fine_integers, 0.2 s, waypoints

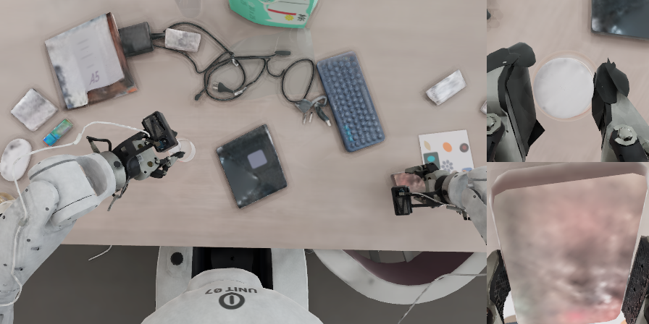R 274 -485 52, 5 11 -99, 98 19 7, 72. L 359 127 202, 35 -61 -71, -87 -50 0, 30. Camera 301 1 951, 3 -3 -100, 0 -100 3
27444,-48492,5156,-19757,-23999,-1808,7189,35925,12718,20210,22425,-13033,9284,2997

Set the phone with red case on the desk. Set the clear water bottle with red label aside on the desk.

26766,-46318,5177,-18706,-24592,-1826,5252,36471,15647,20064,22569,-12998,9265,1236
